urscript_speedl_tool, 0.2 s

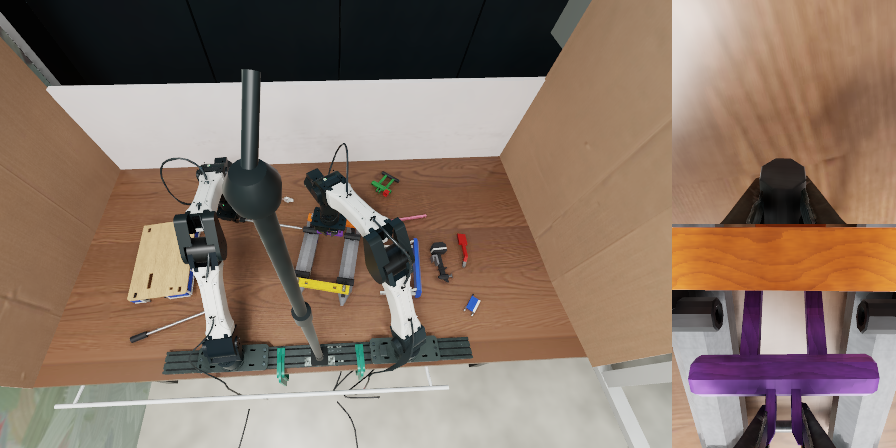R -18 887 501, -2 100 -1, 99 2 -16, 16. L -346 945 591, 0 100 0, 17 0 99, 18. Camera 1010, 0 86 52, 100 0 0

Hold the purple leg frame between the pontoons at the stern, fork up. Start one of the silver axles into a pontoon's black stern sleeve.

speedl(in_tool([0.000, 0.000, 0.000, 0.00, 0.00, 0.00]), a=5) # right
rq_move(255) # right
speedl(in_tool([-0.002, 0.000, 0.001, 0.00, 0.00, 0.00]), a=5) # left
rq_move(255) # left
